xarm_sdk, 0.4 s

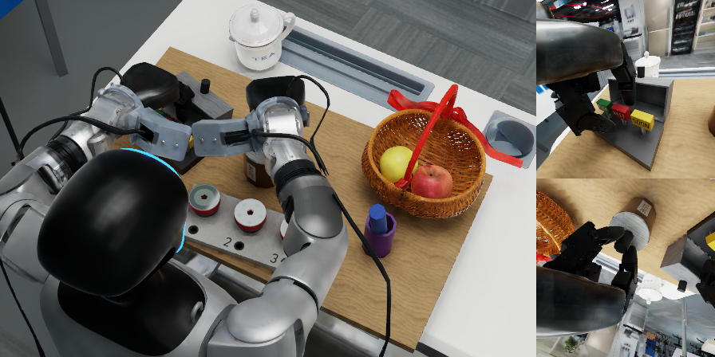R 393 54 149, 10 -8 -99, 67 74 0, 19, tips 13 74 133, 9 98 126, -39 46 65. L 370 217 106, 10 -7 -99, -96 27 -11, 36, tips -1 -61 124, 3 -109 126, -41 -44 58. Camera -313 -317 1216, 50 26 -83, 46 -89 0
right.set_servo_cartesian([393.0, 54.2, 149.5, 179.9, 7.3, 138.1])
right.set_gripper_position(168)
right.move_thumb(13.0, 74.0, 133.0)
right.move_index(9.4, 98.2, 125.7)
right.move_middle(-39.5, 45.9, 65.0)
left.set_servo_cartesian([369.9, 216.7, 106.3, -173.5, -2.3, -105.8])
left.set_gripper_position(306)
left.move_thumb(-1.3, -61.4, 124.0)
left.move_index(2.7, -109.4, 125.8)
left.move_middle(-41.1, -44.2, 58.3)

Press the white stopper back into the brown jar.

right.set_servo_cartesian([393.0, 53.1, 147.8, 180.0, 7.3, 138.1])
right.set_gripper_position(53)
right.move_index(9.3, 98.2, 125.7)
left.set_servo_cartesian([369.7, 216.9, 106.1, -173.5, -2.3, -105.8])
left.set_gripper_position(256)
left.move_thumb(-1.4, -60.9, 124.0)
left.move_index(2.5, -110.1, 126.0)
